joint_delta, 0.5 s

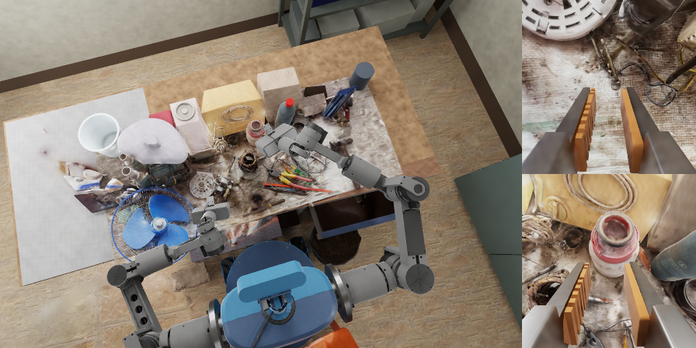R joints 27 79 -56 79 63 30, 590 -135 212, 58 20 -79, 33 -94 0, 20. L joints -11 75 -98 -64 85 -78, 400 141 63, 34 -4 -94, -11 -99 0, 15. Camera 175 3 1348, 23 -7 -97, -28 -96 0

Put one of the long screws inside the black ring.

R500500500500500500499 L502546543499527427499
